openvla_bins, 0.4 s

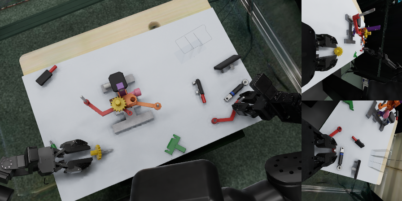R 317 6 1062, -40 -7 91, 63 -75 21, 16. L -212 180 994, 89 -10 45, 27 90 -34, 30. Camera 1046, 1 -28 -96

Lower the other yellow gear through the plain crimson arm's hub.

128 128 128 128 128 128 0 137 127 132 128 128 128 92
